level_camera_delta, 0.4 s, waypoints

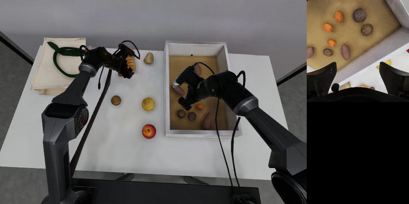R 144 576 243, -16 96 24, -71 6 -71, 84. L -125 669 425, 35 89 30, -62 -1 78, 50. Camera 758, 0 94 35, 100 0 0

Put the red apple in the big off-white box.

R378535419486466489501 L447533524501495495499
